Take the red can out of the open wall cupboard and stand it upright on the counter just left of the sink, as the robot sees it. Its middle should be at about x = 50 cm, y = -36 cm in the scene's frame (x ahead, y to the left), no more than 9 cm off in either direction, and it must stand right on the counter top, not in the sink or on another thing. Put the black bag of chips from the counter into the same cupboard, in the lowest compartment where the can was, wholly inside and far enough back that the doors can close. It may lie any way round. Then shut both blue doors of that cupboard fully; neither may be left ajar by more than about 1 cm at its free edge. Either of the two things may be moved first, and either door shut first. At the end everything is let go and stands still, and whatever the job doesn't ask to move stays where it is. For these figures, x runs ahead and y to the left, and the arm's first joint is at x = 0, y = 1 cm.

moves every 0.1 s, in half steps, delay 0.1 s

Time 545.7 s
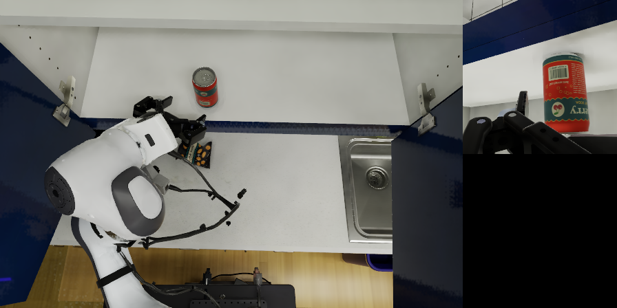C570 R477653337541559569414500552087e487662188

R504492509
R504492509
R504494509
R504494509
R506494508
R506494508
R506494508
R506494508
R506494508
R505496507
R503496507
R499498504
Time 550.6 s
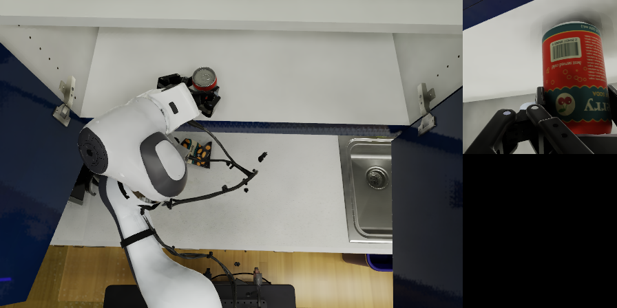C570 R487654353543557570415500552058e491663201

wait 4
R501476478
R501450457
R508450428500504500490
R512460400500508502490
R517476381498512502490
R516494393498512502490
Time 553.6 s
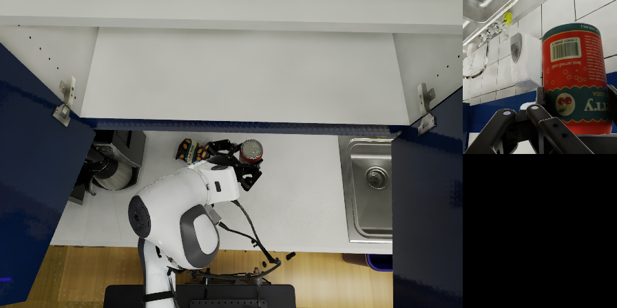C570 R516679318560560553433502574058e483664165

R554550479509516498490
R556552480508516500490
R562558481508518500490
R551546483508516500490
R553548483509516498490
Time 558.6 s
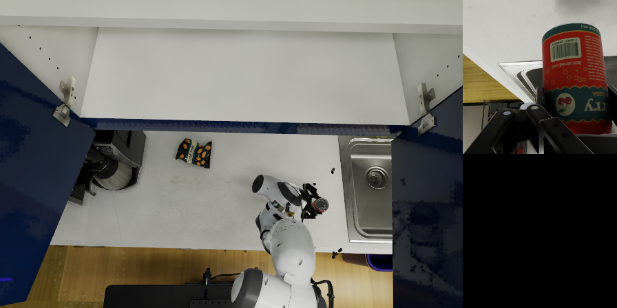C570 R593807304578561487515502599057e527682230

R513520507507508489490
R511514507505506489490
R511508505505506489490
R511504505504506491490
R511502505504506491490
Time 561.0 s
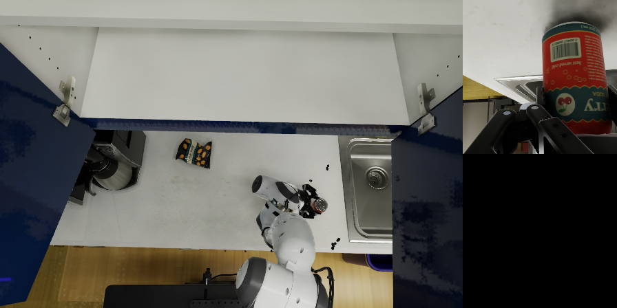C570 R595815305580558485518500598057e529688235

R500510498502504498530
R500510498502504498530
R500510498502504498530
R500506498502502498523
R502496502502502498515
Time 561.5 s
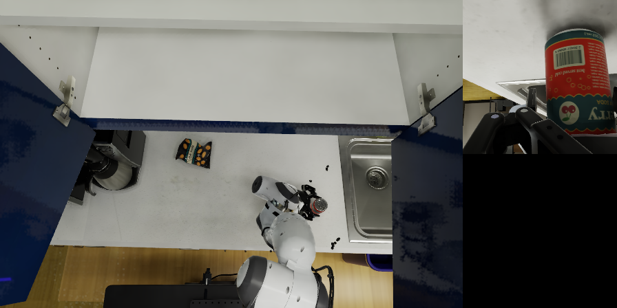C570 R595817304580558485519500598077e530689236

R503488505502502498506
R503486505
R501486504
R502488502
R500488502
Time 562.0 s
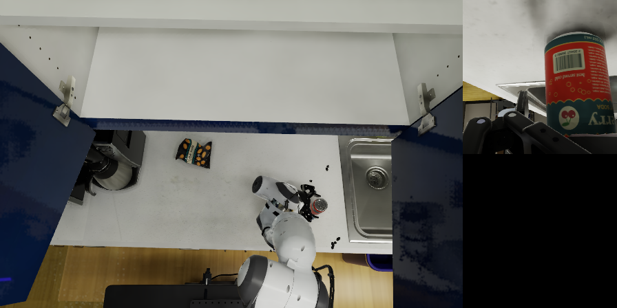C570 R595817305580558485519500598087e530689236

R500488502
R500488502
R500488502
R474462506
R449434509
R431402507499500494500
R421374496497500487500
R438354474494498474487
R457346453490498463487
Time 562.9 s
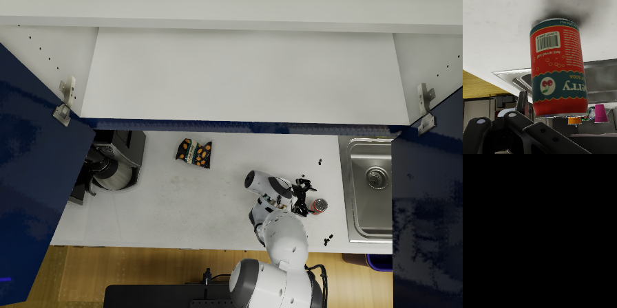C570 R588807309582555486519497598086e525686235

R479346440489498457480
R490352434490498453489
R498354438491496449482
R502354439492494447489
R503356443493494447481
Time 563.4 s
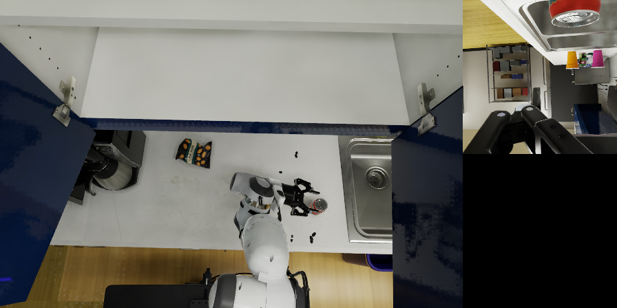C570 R585782303594530484517498598061e515677229

R500354445493492447489
R500354445493492447481
R500354447493492447490
R498356446493492447482
R498356446493492447489
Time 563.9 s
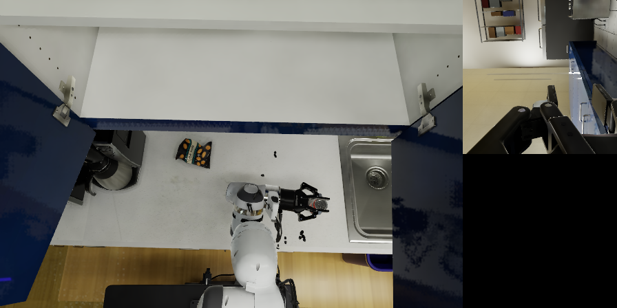C570 R586758297599497486514498599037e509673224

R495356448493492447482
R495358448493492447490
R495358448491492449482
R493360447491492449490
R493360447491492449482
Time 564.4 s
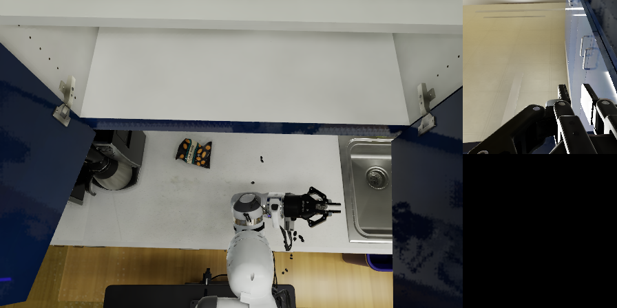C570 R587733290593464490510498599014e507670219

R491360449491492449490
R491398459492494463491
R491436469492496480500
R488466479494498490500
R487478485495500495500
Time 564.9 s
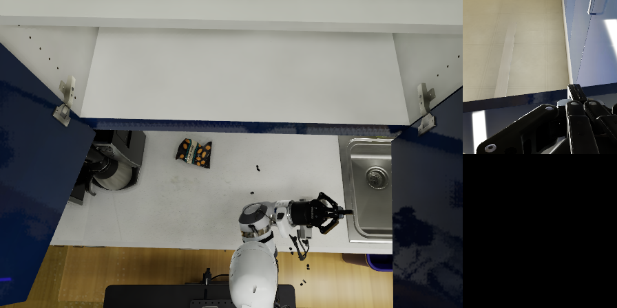C570 R588716285582443494507498600000e506668214

R489482487495500497500
R488482489495500497500
R488484489495500497500
R490484490495500497500
R502468484491510484500
R515452479488520471500
R530444478486528462500
R543448483485534458500
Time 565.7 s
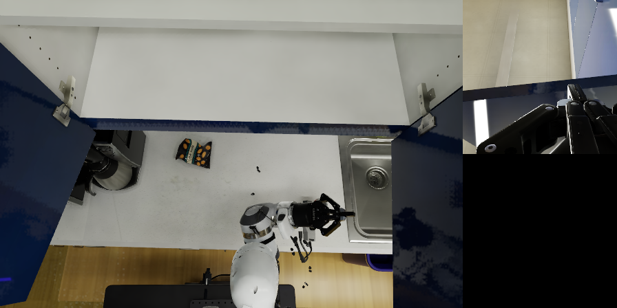C570 R588711282577436491510499599000e507668215

R556450488485536456500
R561452491486538454500
R574456492487534458500
R582460490488532464500
R582464490491528469500
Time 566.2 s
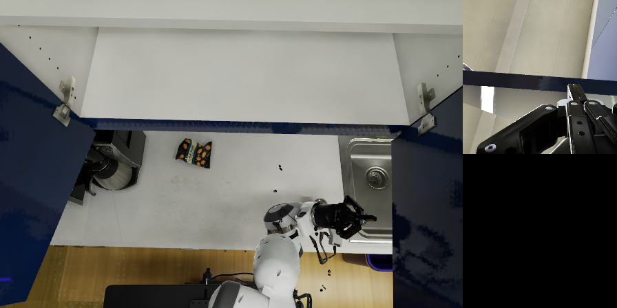C570 R599702278555418484528501596000e515674223

R584468490493522478500
R586474493495514487500
R588478493495510493500
R572484498497508497500
R555454500498506500500
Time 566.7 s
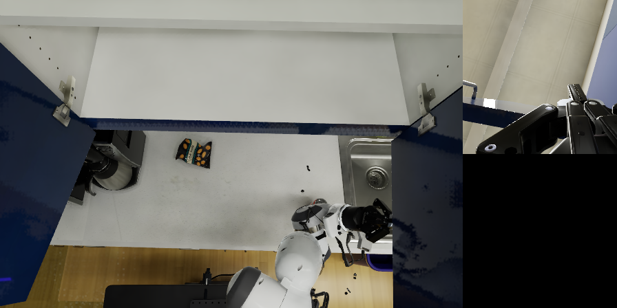C570 R614697275544412482537499593000e523679227

R540422503
R506398508497500503500
R478384505496496507500
R442410501498488510500
R416444499497482514500
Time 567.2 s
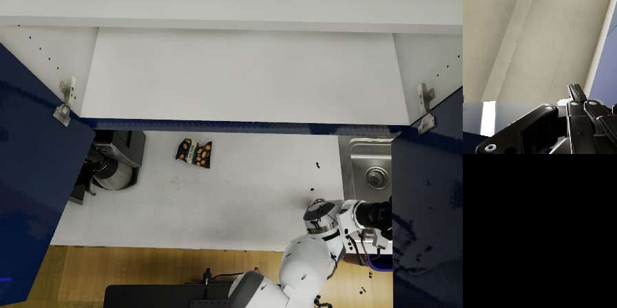C570 R618684276541411481536497593000e523676224

R402476496495478515500
R396496499492474517500
R381494500495470513500
R377490501498468510500
R376486505498466510500
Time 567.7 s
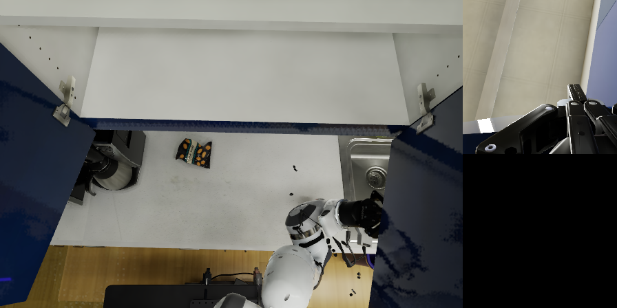C570 R605681279549414488524499597000e514669214

R379484510500464510500
R385484509500464510500
R392486517500464510500
R398486524500466510500
R406486528499466512500
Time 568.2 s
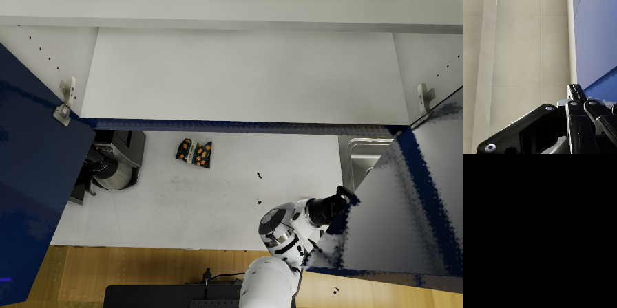C570 R586681285555416498503500600000e506665205

R412486537500468510500
R416486545500468510500
R422486548500470510500
R428486555500472510500
R431484560500472510500
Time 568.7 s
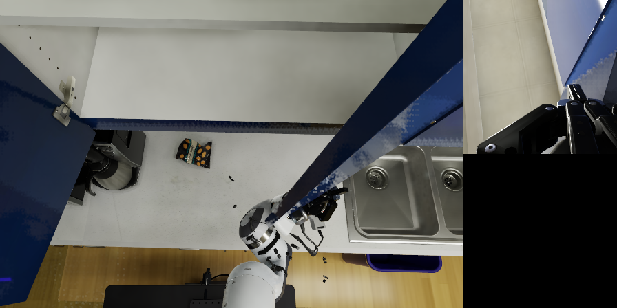C570 R571681295558420510484501599000e501663201

R442484559500474508500
R452484569500476508500
R458484579498476508500
R467484573499480506500
R467484581499480504500
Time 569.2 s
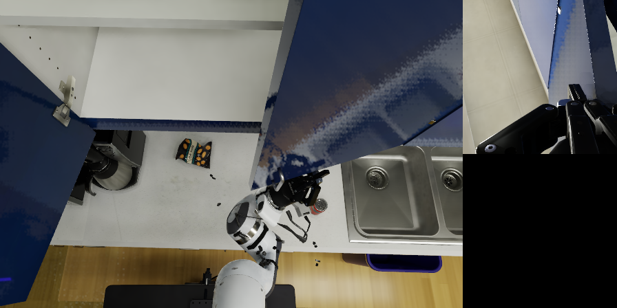C570 R561681307561423520470501595000e499663201

R469484583500480502500
R473486582500480502500
R477484567502484502500
R479484559502486500500
R480484551502488500500
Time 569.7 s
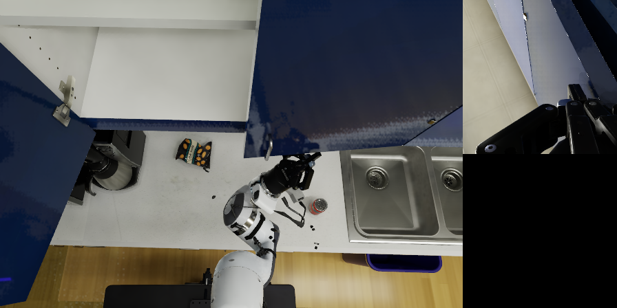C570 R558681319561425527461501592000e499664204

R484484545500488500500
R486488542500490502500
R490492537500492502500
R491496533500492502500
R490498535498492502500
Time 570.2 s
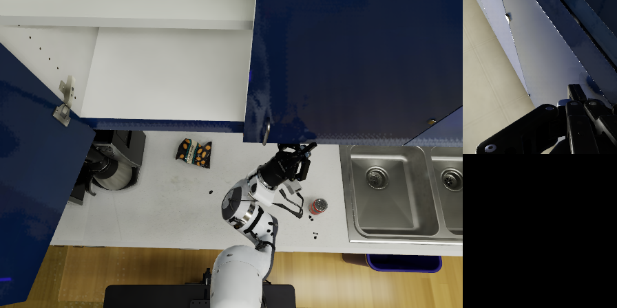C570 R555680324560425528456499590000e499664206

R489496541498492502500
R488496544496492501500
R488496544496492501500
R488496544496492501500
R488496544496492501500
R488496544496492501500
R488496544496492501500
R488496544496492501500
R488496544496492501500
R488496544496492501500
R469510528496492501514
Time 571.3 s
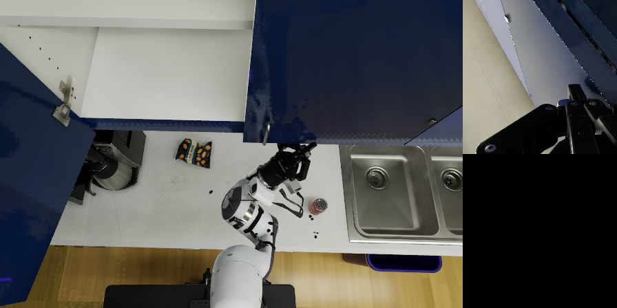C570 R555680324560425529456499590000e499665207

R448526511494492501507
R430542494492492500505
R424542499491490502500
R420550484489492502507
R425554471489496502508
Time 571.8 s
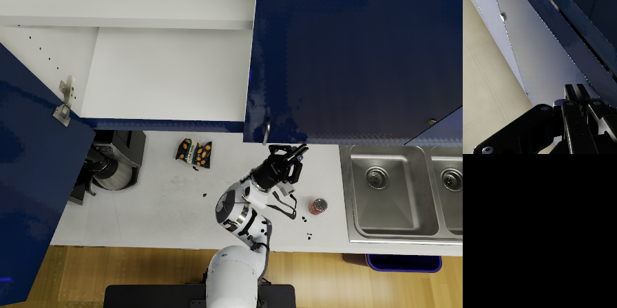C570 R549684324559426531453500588006e498665207

R425560459487498501506
R442544456490502500500
R444544457488502499506
R444546459484504498507
R437554461480504499506
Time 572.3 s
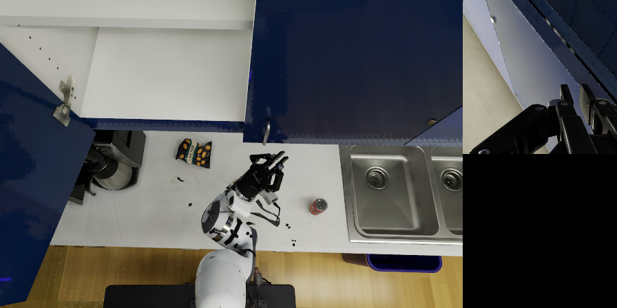C570 R537695322559429538450505586017e496665207

R447540463484506498500
R445542473480504498505
R446546484476504497505
R441556491472504498505
R454548494476504499500
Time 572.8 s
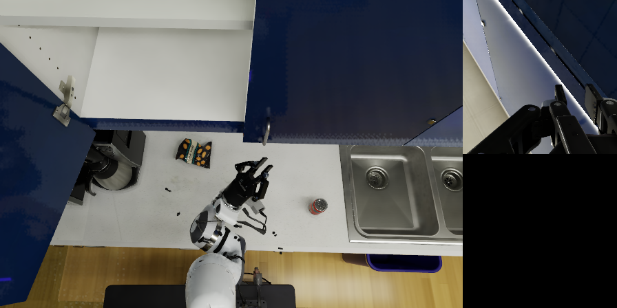C570 R527705320558433547449514585025e494665207

R452554502471504500505
R452562512467504499505
R447570517465504500505
R458558513471504500500
R456560515469504499506
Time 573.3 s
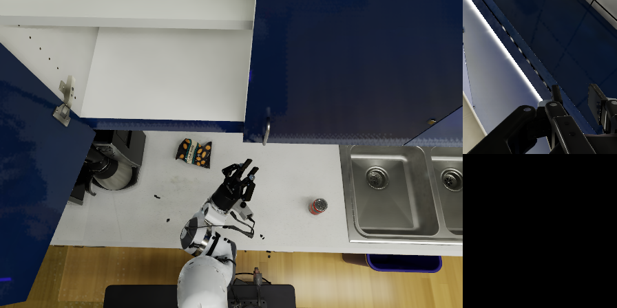C570 R517716323558442557448528581030e492665207

R453564516467504501505
R448572521465504500505
R456556515471504500500
R455558518471504500505
R453562524469504501505
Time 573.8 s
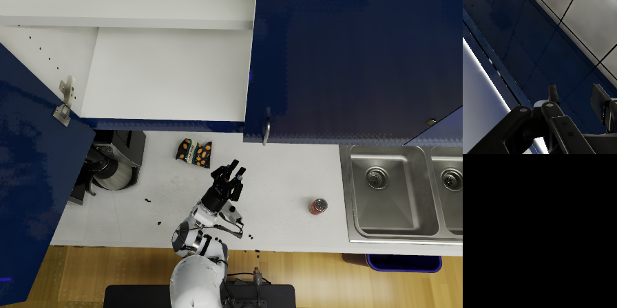C570 R508727326557452567446540574036e490666209

R446570529465504500500
R456556523471504500500
R453558524469504499505
R453564524467504499505
R446570529465504500500
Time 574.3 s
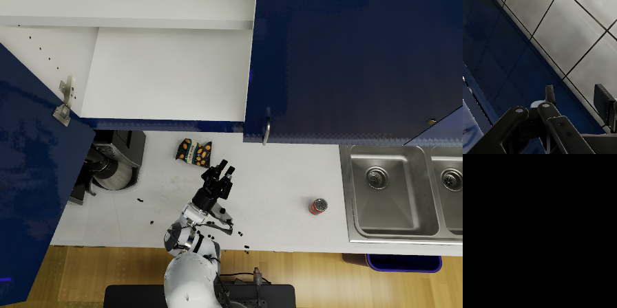C570 R499738330556464575445552566044e488667212

R456556523471504500500
R453558524469504499505
R451564526467504499505
R447572527465502500500
R456558523471504500500
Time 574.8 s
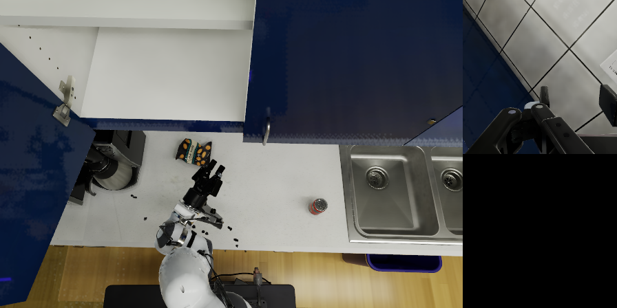C570 R490749334555478580444562555051e487669216

R454560522469504499505
R451566526467504499505
R444574528463502500500
R454560522469502499500
R453562524469502499505
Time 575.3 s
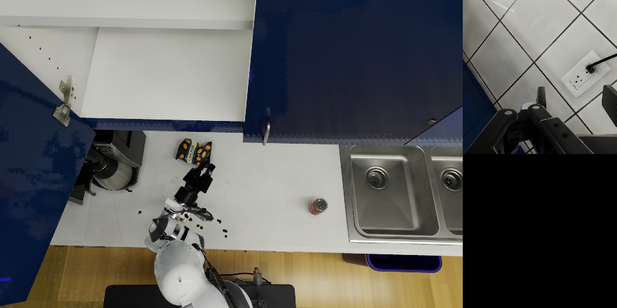C570 R480761339555492583443570544056e485672222

R452566524467502499505
R443574526465502500505
R452560522471502500500
R450562523469502499505
R449566525467502501505
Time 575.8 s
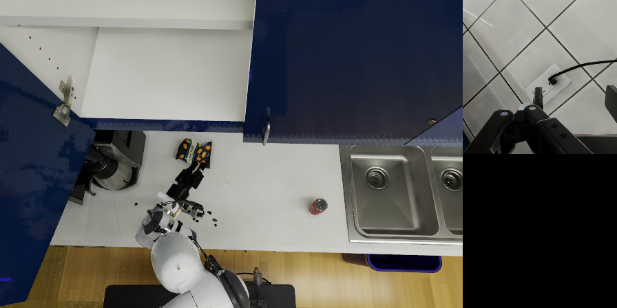C570 R472772343554506584443576531061e484675227

R442574528463500500505
R453560524469500499500
R452562524469500499505
R447568525467502501505
R440576528463500500500
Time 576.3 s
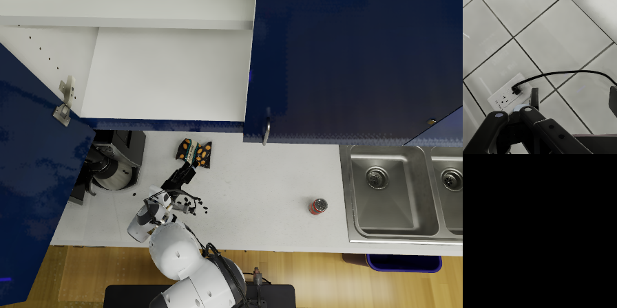C570 R463783347553520583442580518069e482680234

R450560523469500501500
R447564525469500501505
R447568525467500501505
R441572526463500500500
R450562523469500501500
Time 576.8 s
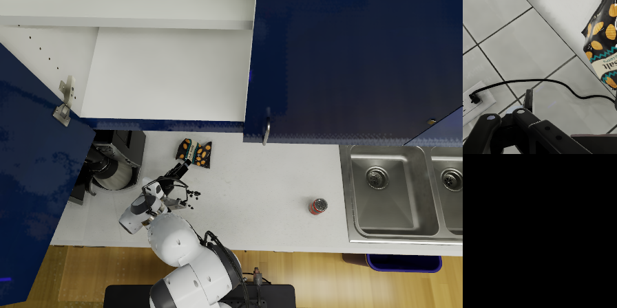C570 R454795351552534578442581504076e481687241

R452556522471500502505
R459550519475500501505
R463544516475500501500
R466538515479500501500
R471532512481500502500
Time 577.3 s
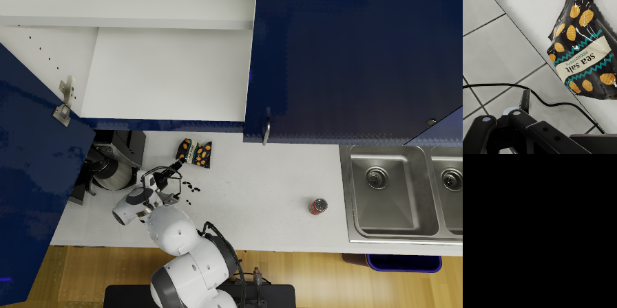C570 R447804354552544573441581493081e479694246

R475526511484498500500
R478522507484498500500
R480520506485500501500
R481518504485500501500
R481518504485500501500
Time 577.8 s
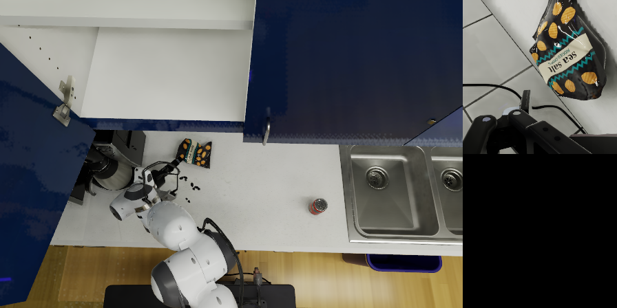C570 R444808356551549571441580487081e478698249

R483514502487500501500
R487510501489500502500
R490506500491500502500
R492504498491500502500
R494502499494500501500
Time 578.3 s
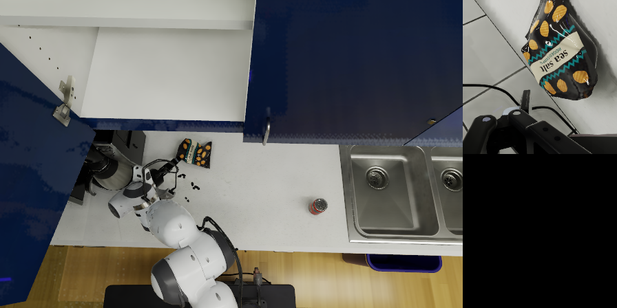C570 R442810357551551569441580485081e477700250

R495502497494500501500
R495502497494498501500
R495500497494498501500
R495500497494498501500
R495500497494500501500
R495500497494500501500
R495500497494500501500
R495500497494500501500
R497500497494500501500
R497500497494498501500
hold
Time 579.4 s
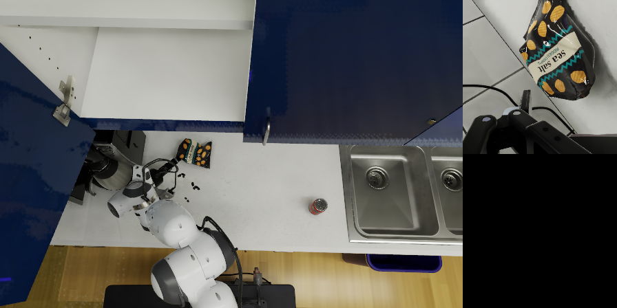C570 R441810356551552569441579484081e477700250

hold
hold
hold
hold
hold
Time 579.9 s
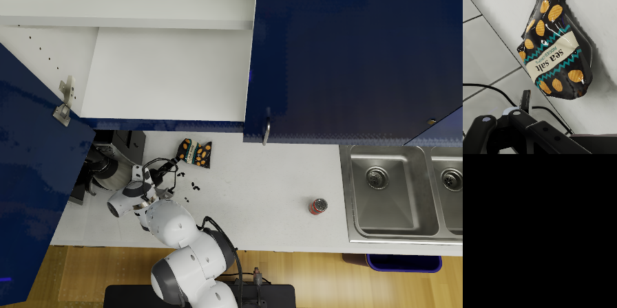C570 R441811356551553568441579483081e477700250

R502496500
R502496500
R500496500
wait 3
R511518505
R520538513498498500500
R523548517
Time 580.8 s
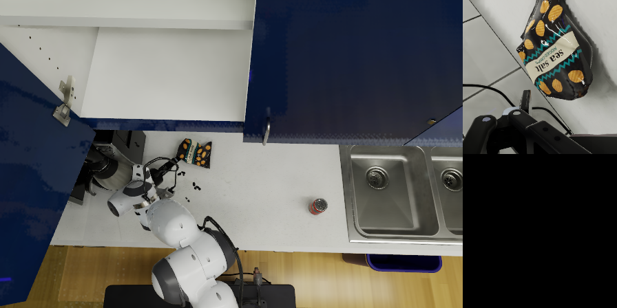C570 R441811357550553568441579482081e478701251

R523554524
R518546529
R513536534
R512528538506496499500
R514524540506496499500
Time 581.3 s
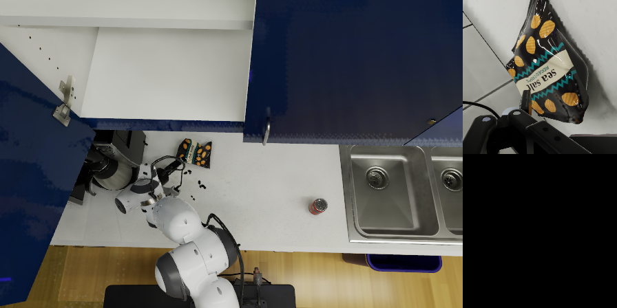C570 R446818359551555566440578480081e479704253

R517522543506496499500
R519522543506496499500
R512518536505496497500
R511516533505496497500
R507514530505496497500
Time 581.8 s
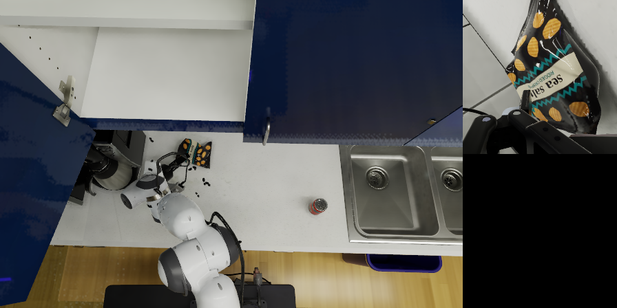C570 R449821364551555566440578481081e480707255

R507512530505496497500
R508510528505496497500
R510508529505496497500
R510508529505494497500
R510506529505494497500
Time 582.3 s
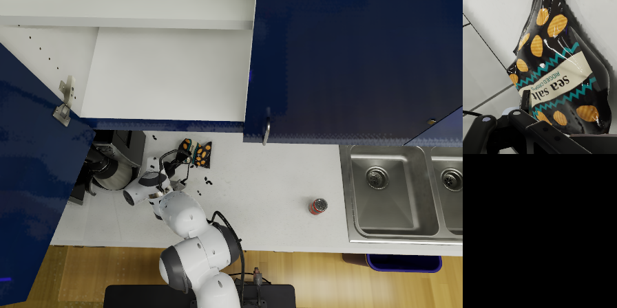C570 R451821367551555566440578482081e480709256

R507508524505494497500
R504508519505496497500
R501508515505496497500
R497508512505496497500
R497508512505496497500
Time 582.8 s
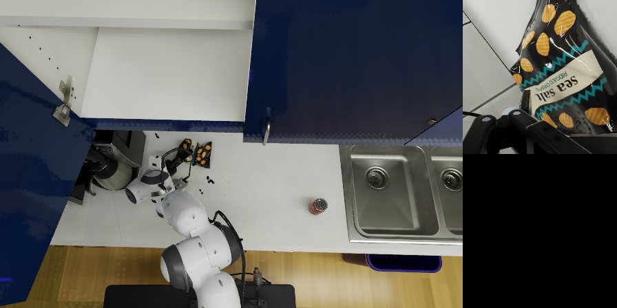C570 R452821369551555567440578482081e481710256

R497506512505496497500
R497506512505496497500
R498506510505496497500
R498506510505496497500
R498508510503496497500
R498508510503496497500
R498508510505496497500
R498508510505496497500
R498508510505496497500
R498506510505496497500
R498506510505496497500
R498506510505496497500
R498506510505496497500
R498506510505496497500
R498506508
R499506506
R499506504
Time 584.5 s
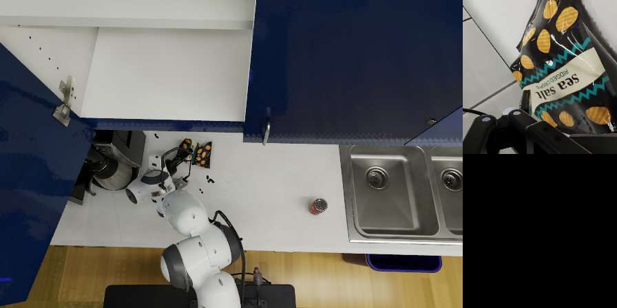C570 R452821370550554568441578481081e481710257

R499506504
R499506504
R499506504
R498506502
R498508500
R498508500
R498508500
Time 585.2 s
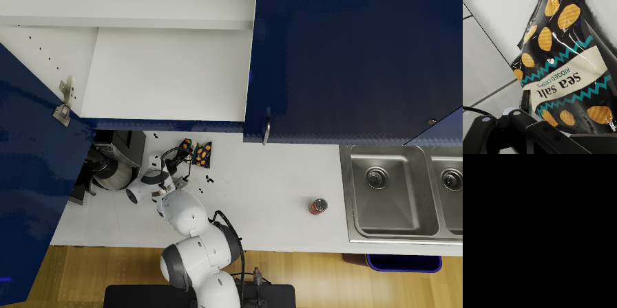C570 R452821370550553568442579482081e480711257

R495510497
R493512494
R490514492502500502490
R488516491502500502490
R488518489502502502484
R490516492502502502492
R490518490502502502486
R490516492502502502493
